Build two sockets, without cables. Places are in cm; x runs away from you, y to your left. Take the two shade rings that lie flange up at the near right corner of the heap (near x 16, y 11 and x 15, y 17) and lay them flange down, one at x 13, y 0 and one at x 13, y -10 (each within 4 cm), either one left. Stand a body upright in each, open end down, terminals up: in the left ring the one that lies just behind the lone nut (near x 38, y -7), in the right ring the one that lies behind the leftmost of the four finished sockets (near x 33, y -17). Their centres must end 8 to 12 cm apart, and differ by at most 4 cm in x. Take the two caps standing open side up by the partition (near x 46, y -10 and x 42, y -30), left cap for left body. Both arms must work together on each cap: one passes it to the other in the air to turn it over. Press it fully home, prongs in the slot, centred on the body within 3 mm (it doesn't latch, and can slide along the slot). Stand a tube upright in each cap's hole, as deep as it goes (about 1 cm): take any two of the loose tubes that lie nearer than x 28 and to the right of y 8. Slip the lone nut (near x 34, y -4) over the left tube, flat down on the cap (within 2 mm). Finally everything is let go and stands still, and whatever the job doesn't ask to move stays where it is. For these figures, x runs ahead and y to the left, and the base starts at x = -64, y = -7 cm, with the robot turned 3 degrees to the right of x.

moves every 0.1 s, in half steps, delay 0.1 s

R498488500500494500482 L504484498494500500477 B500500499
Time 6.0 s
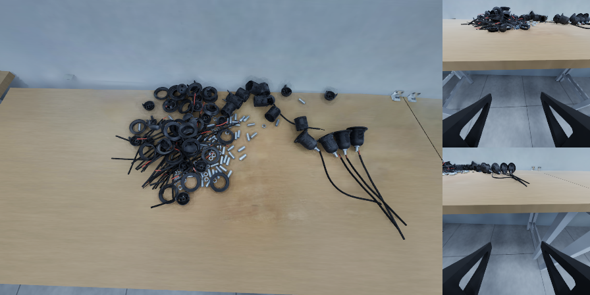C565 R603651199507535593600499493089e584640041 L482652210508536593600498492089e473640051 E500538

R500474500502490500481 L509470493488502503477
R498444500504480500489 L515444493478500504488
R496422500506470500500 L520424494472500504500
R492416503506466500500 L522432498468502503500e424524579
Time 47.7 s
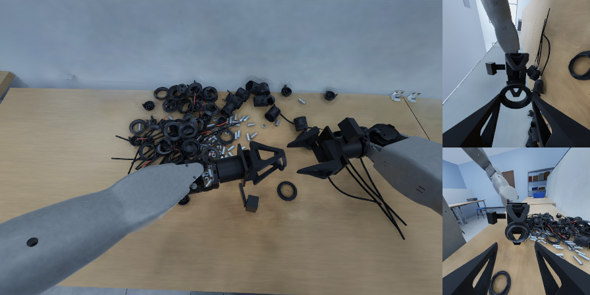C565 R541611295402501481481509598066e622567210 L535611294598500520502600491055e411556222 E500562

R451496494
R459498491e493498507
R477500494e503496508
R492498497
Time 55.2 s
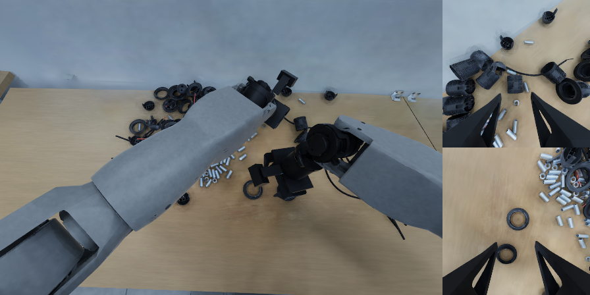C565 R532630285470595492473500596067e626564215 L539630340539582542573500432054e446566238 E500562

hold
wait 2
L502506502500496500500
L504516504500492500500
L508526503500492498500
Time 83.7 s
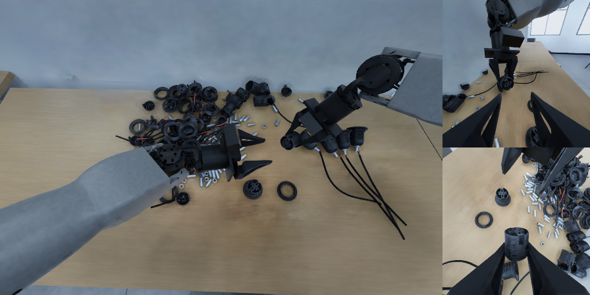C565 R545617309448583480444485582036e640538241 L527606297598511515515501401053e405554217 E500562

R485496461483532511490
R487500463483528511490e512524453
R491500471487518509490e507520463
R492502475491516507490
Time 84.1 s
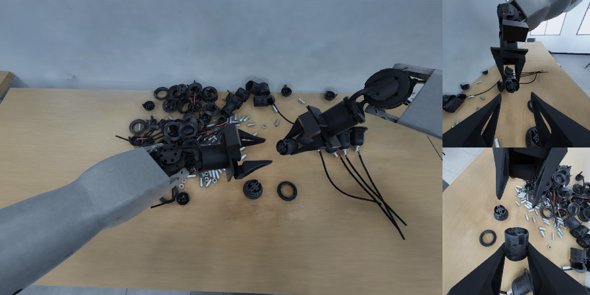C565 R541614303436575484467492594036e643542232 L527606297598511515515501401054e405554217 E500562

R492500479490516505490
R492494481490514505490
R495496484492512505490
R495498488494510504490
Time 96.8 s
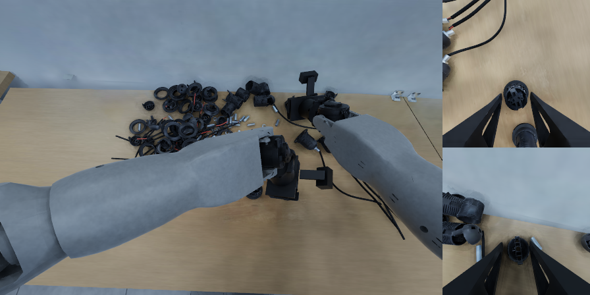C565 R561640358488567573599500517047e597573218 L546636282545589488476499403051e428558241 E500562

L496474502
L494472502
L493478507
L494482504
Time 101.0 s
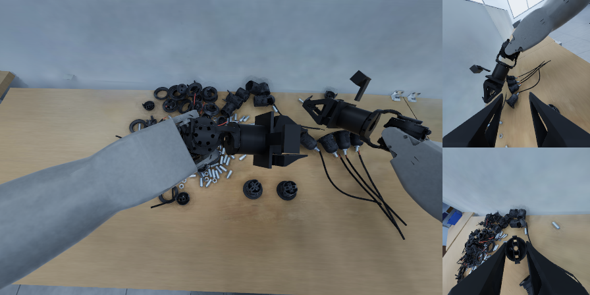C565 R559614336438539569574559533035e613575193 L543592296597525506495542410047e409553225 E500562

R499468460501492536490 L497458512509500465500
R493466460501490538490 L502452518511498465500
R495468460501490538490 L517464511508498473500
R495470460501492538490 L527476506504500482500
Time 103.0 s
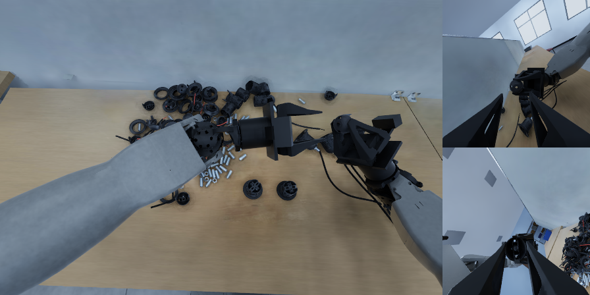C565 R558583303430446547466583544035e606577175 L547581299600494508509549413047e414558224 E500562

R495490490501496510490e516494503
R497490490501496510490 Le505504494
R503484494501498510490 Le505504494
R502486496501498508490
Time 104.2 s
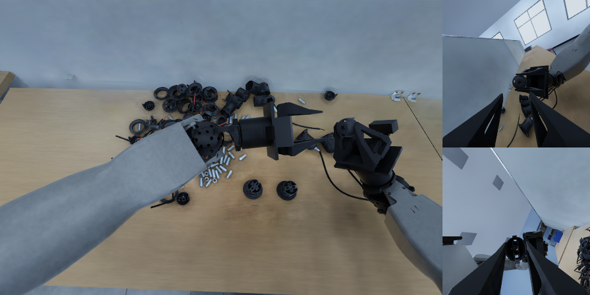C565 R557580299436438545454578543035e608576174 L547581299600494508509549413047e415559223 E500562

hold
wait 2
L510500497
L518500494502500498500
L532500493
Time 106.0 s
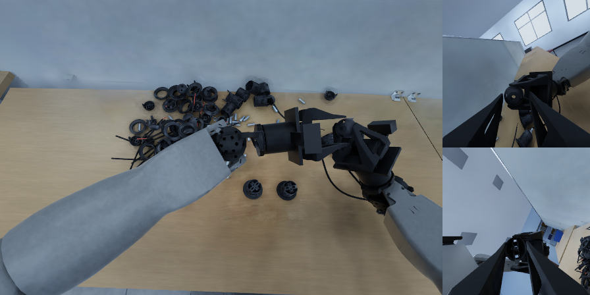C565 R557580299435438544454578543035e609576174 L558582297599493507510549413047e423564223 E500562

hold
hold
L502498502
L502496504
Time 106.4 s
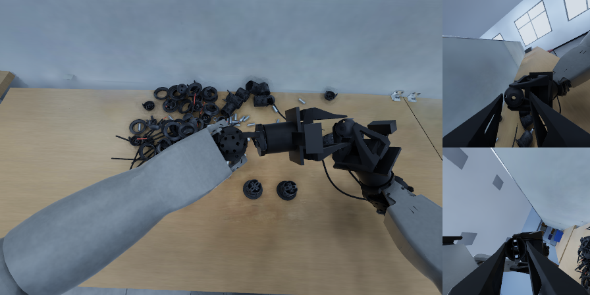C565 R557580299435438544454578543035e609576174 L559582297599492507510549413047e423564224 E500562

L502494504
L504496504
L504496502
Re510496503
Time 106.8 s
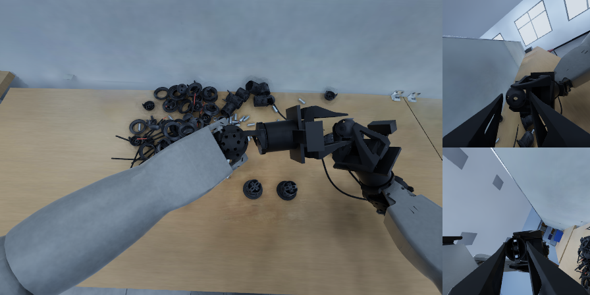C565 R557580299435438544454578543035e609576174 L559581298599492508510549413047e424564224 E500562

Re510496503 L500498500502502500475
L500498500502502500475
L500496502500500500488
L498498502500500500488
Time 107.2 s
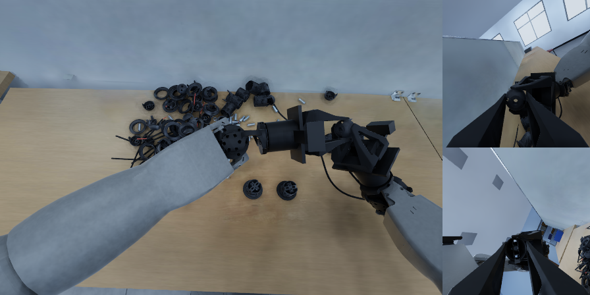C565 R556580299435438544454578542035e610576175 L559581298599493507510549414035e424564224 E500562

L498498500500500500488
R500498500500500502516
R500500500500500502516
R500498500500500500513
hold
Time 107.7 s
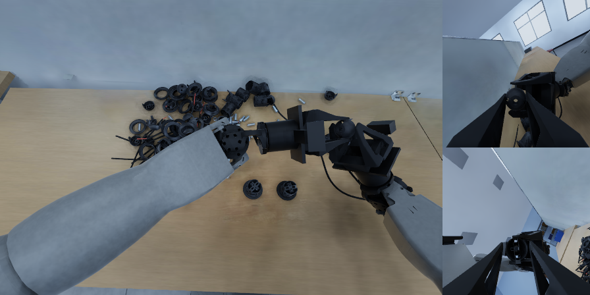C565 R556580299436437544454578543048e610576175 L560581298599493507510549414035e424564224 E500562

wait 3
R508506495 L496498500
R513512491 L492498499
R525524490501502494500 L482504498500502504490
R534536493501502488500 L474512496499502510490
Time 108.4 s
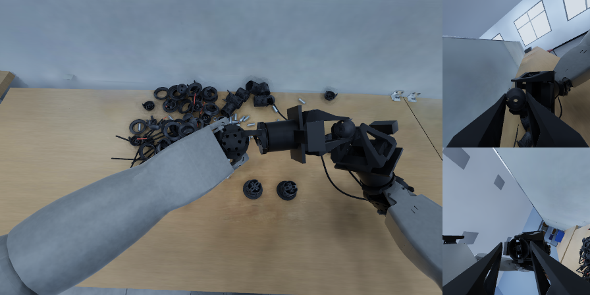C565 R558580298436437543454577544049e611576175 L559581298600493507509549414035e423563225 E500562

R535542511502502476500 L461524495500506524490
R531536530505502467500 L457532494499508534490
R530526544509502463500 L454532498499508536490
R530520552511504461500 L454532498499510538490
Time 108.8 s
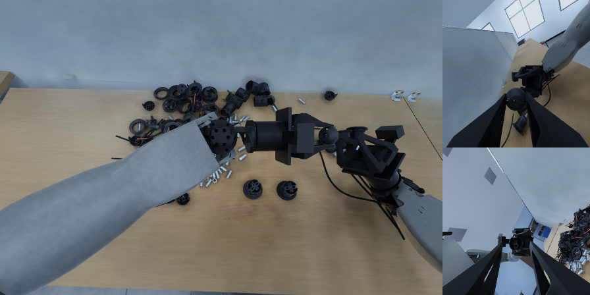C565 R564590300427448544468583545049e616574178 L553587296599510502497549413035e417559226 E500562

R528522550509504459500 L455536494501510540490
R526524548509502459500 L455534496501510538490
R530528548507502459500 L455532496501510538490
R528528548507504461500 L455536496499510540490
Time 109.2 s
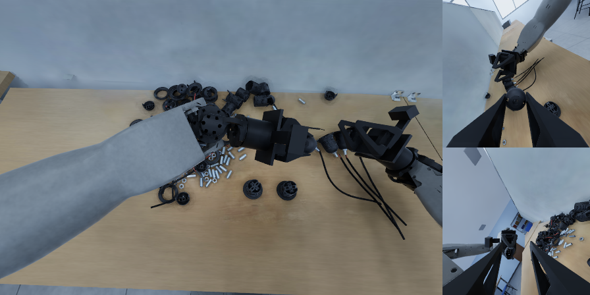C565 R569595310416467543493586551049e623571186 L544595295593536495478545413035e411553230 E500562

R528524548509504461500 L455532496499510538490
R528526548509502461500 L456532498501510538490e493484517
R528524548509502459500 L456532498501510538490e495486516
R530522552509504459500 L459534495499510538490
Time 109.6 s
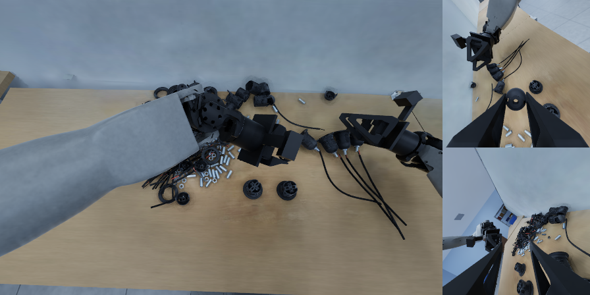C565 R574601319411490544518581556049e628568193 L536603293579560488460535415035e409549234 E500562

R530522550509504461500 L459532495499510538490
R528524548509502461500 L458530500501510538490
R528526546509502461500 L458530502501510538490
R530524550509504461500 L458532500501510538490
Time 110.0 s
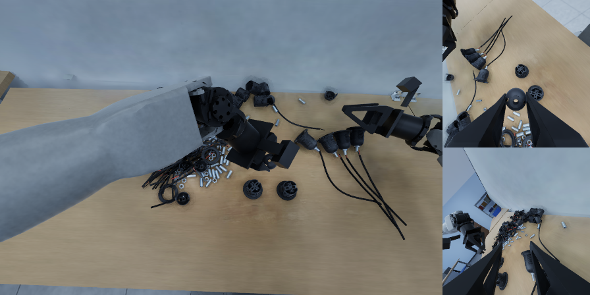C565 R578607327412509546538571559049e632565200 L528610291561577482447523418035e409547238 E500562

R530522550509504461500 L462530499501508536490
R528522548509502461500 L464530499501508536490
R528522548507502461500 L483530493500508526490
R530522552507504461500 L497530490499506516490
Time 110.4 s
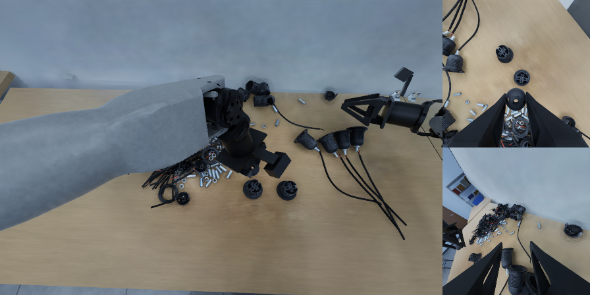C565 R584613336418531549557555561049e634562206 L519617289537591479438507422035e410544243 E500562

R530520550509504461500e495490533 L507526489501502506490
R528520550509502461500e493492533 L509524487
R526524548509502461500 L507514491
R520524550509502461500 L503510494
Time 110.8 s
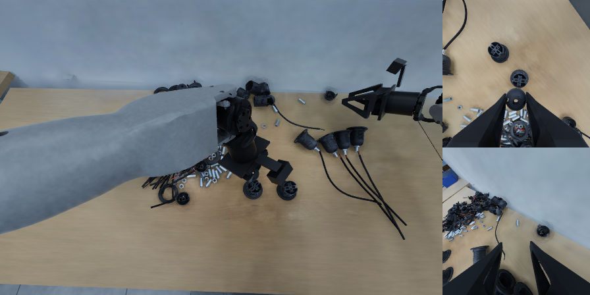C565 R592620346434552553573530562049e634560213 L519622288530593478435503424035e413546244 E500562

R518520551509502463500 L502504498
R518516547507502467500
R511508531504502480500
R502510526503502488500
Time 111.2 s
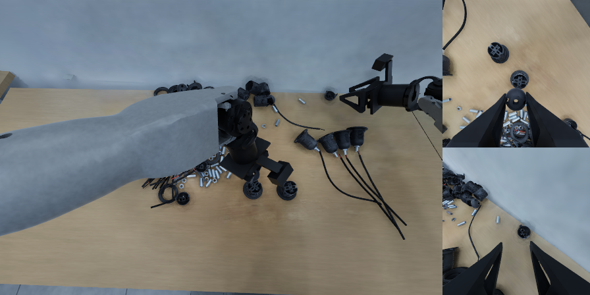C565 R596625355449564557578508561049e633558220 L520623288530593478436503424035e413546244 E500562

R498516524503500490500
R496520520501500490500
R491510515501500494500
R491504513
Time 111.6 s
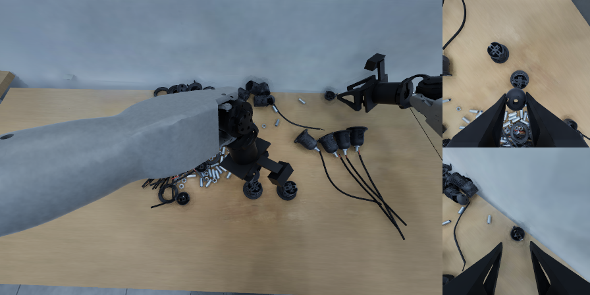C565 R597629358454567559579501561049e630558223 L520623287530593478436503424035e414546244 E500562

R491506511
R491508511
R489510511
R489506509
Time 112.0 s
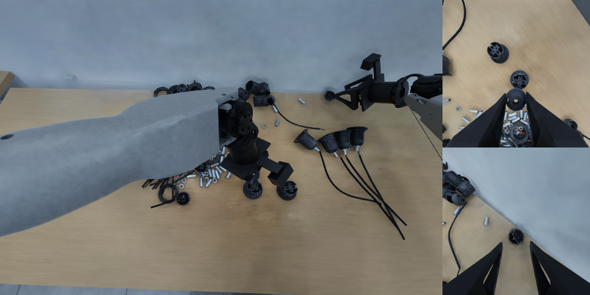C565 R597630360455567559580501561049e628558226 L520623287530593478436503424035e414546244 E500562

R491504507
R491502507
R492502505
R494500502
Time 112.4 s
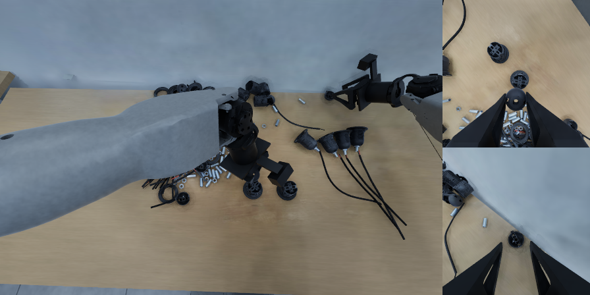C565 R596631361455567559580501560049e627558227 L520623287530593478436503424035e414546244 E500562

R496500500
R496500500
R496498500
R496498500
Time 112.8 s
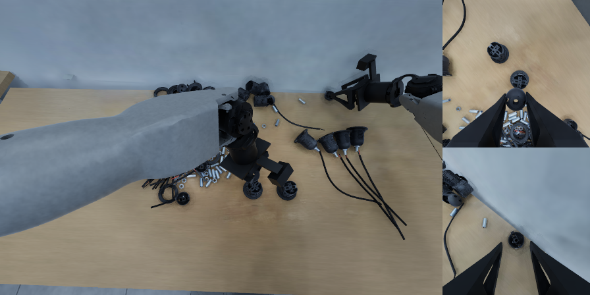C565 R595632362455567559580500561049e626558227 L520623287530593478436503424035e414546244 E500562

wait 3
L500500498
L502504496
L503510490498498496490
L505514486498498494490
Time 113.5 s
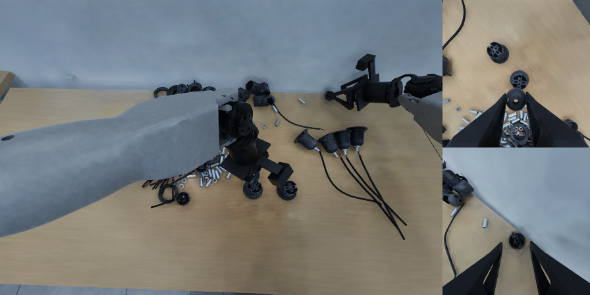C565 R595632362455567559579500561049e626558227 L520624287530593479436503423035e414547244 E500562

L501510488
L501506490
L503506494
L505506492500498496490
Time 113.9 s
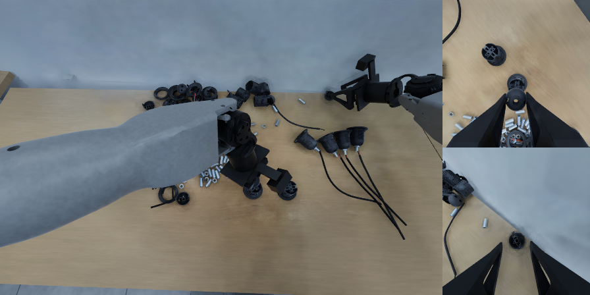C565 R595632362455567559579500561049e626558227 L520627285531592478437503423035e414548242 E500562

L507506491
L505508488
L503504494
L504500498
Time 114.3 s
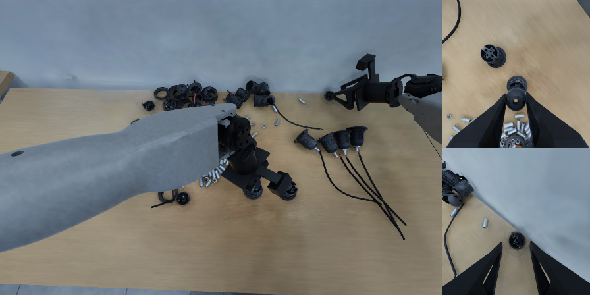C565 R595632362455567559579500561049e626558227 L521629284533592479437504422035e414549241 E500562

L504498498
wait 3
L502500498
hold
L504502496
L505504494
L505506494
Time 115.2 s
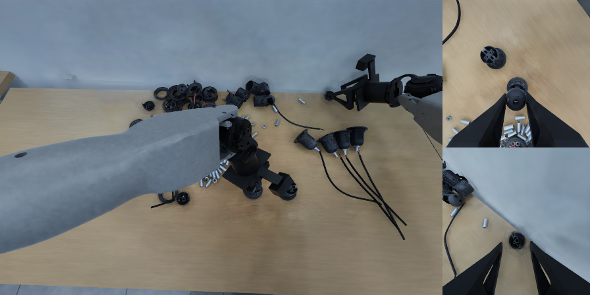C565 R595632362455567559579500561049e626558227 L522629283533592479437505422035e414549241 E500562

L503506494
L502506496
L502506498
L502506500
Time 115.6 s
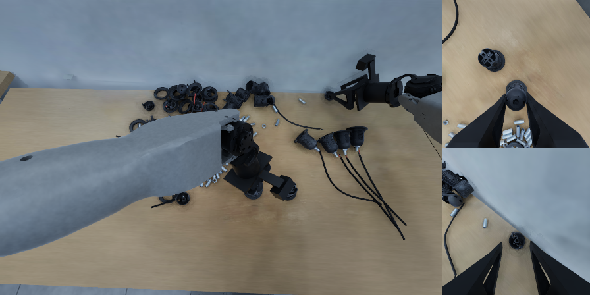C565 R595632362455567559579500561049e626558227 L523630282534592478437505422035e415550241 E500562

L500508500
L498508500
L496506498
L496506498
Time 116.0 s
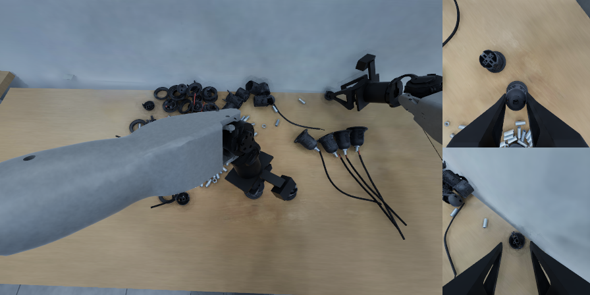C565 R595632362455567559579500561049e626558227 L523630282534591478437505423035e415550241 E500562

L496506498
L496506498
L498506498
L496506498
L496504498
L496504498
L496506498
L496504500
L496504498
L498504498
L496502498
L496498500
L494490502
L492482505
L491482507
L491482509
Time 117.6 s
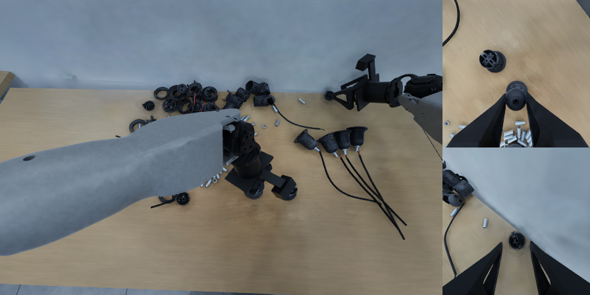C565 R595632362455567559579500561049e626558227 L523630282534591478437505422035e415550241 E500562

L495490506
L500496502
L504496500
L504496500
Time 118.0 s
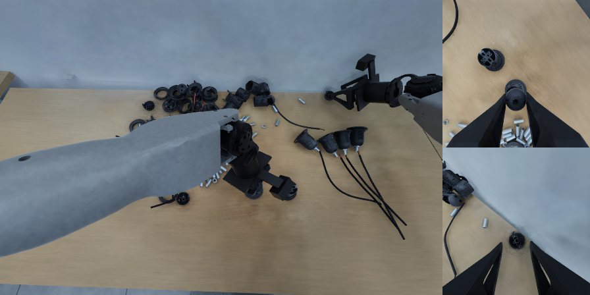C565 R595632362455567559579500561049e626558227 L522630282534592478437504422035e414550240 E500562

L502494502
L500494502
L500492504
L500492504
L500492504
L502492502
L500494502
L500494502
hold
hold
L500500500
L502500498
L502500498
L504502498
L504502498
L504500498
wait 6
L500498502
L500500502
L502500504
hold
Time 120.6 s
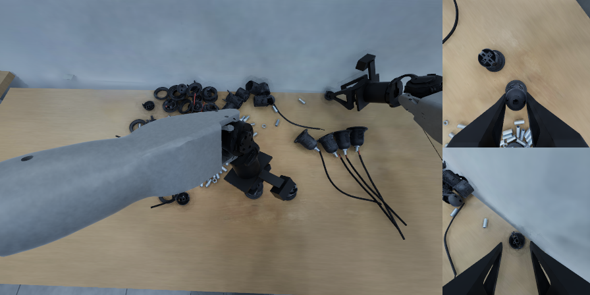C565 R595632362455567559579500561049e626558227 L523630282534592478437504422035e415550241 E500562

L502502502
L498504500
L498506500
L498508502
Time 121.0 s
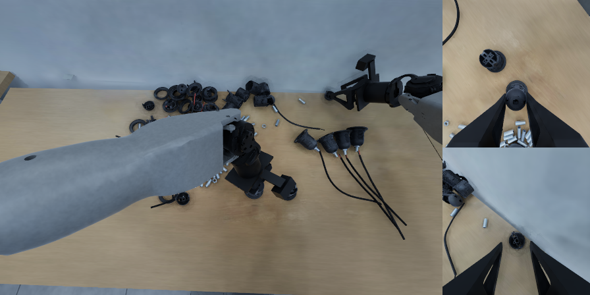C565 R595632362455567559579500561049e626558227 L523630282534591478437505422035e415550241 E500562

L498508500
L496508500
L494506499
L492506499
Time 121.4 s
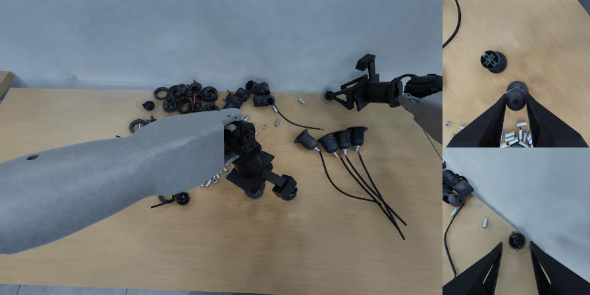C565 R595632362455567559579500561049e626558227 L524631283535591478437505423035e416550241 E500562

L492506499
L492506499
L494506499
L496506498
L496504498
L496504498
L496504498
L498504498
L496504498
L496504498
L496504498
L496504498
L496504498
L496500498
L496496498
L494484501
L494474504
L489464513
L486458523
L490460523
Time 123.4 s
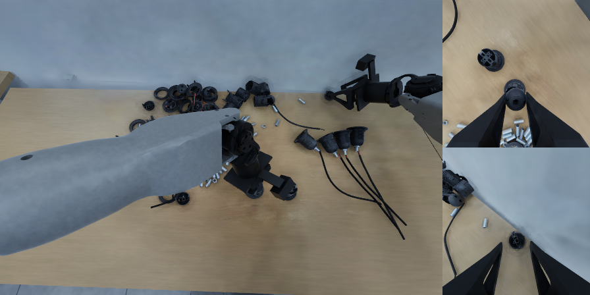C565 R595632362455567559579500561049e626558227 L522630282533592478437503422035e415549241 E500562

L494462525
L501474510
L504482502
L506484499
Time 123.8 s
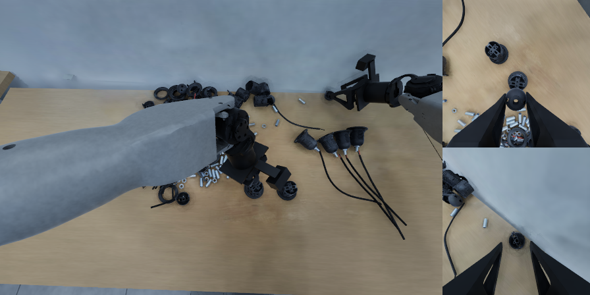C565 R595632362455567559579500561049e626558227 L520626286532592479437504422035e413547242 E500562

L506484499
L504488500
L502492504
L500494504
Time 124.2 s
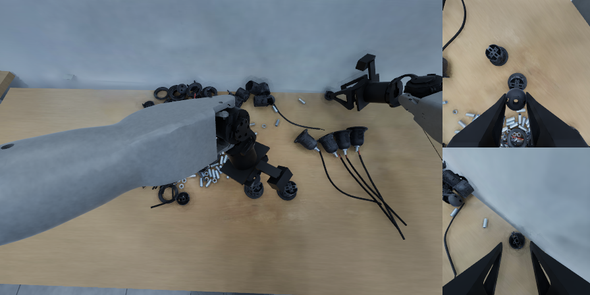C565 R595632362455567559579500561049e626558227 L520625286533592478437504422035e413547242 E500562

L500496502
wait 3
L502500498
L502504496
L503510494
L507516491
L507516489
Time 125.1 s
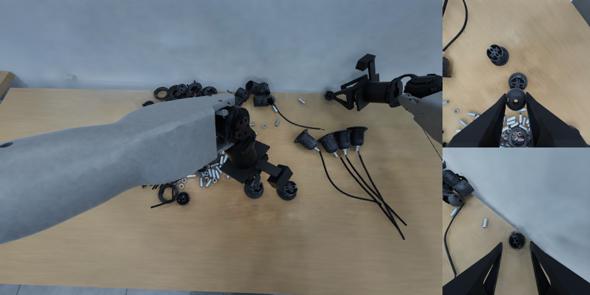C565 R595632362455567559579500561049e626558227 L520625286533592479437505422035e413547242 E500562

L505518490500498500490
L507514489
L509512489
L509512491
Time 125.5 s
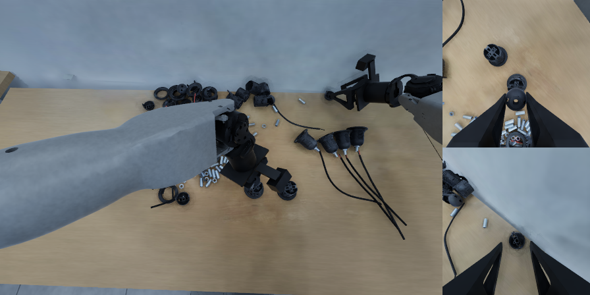C565 R595632362455567559579500561049e626558227 L521627285534592478438504422035e413548241 E500562

L509512491
L507512491
L508508495
L506506498
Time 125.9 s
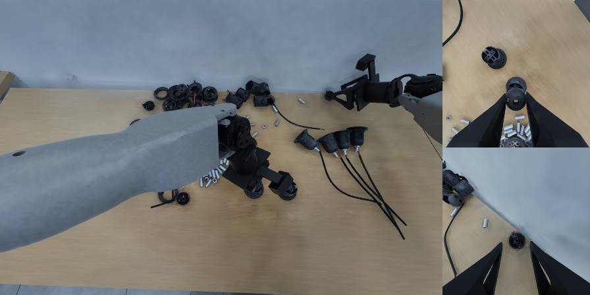C565 R595632362455567559579500561049e626558227 L522628283534591478438504422035e414549241 E500562

L504504498
hold
L502504498
hold
hold
